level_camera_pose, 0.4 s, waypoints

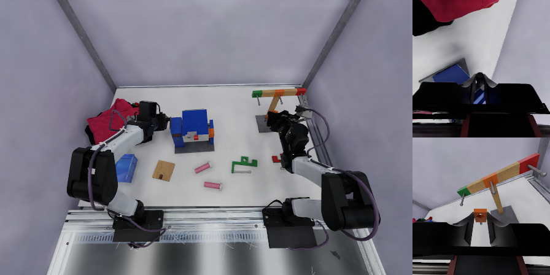R 282 667 511, -2 3 100, 91 41 1, 30. L -209 733 536, -5 72 69, -5 -69 72, 18. Camera 860, -1 86 51, 100 2 0
R571667378498503600591541501030 L448683384495572569495431572018

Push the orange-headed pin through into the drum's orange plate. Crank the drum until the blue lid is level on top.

R550674372502510599538592490000 L448683384495572569495430572000
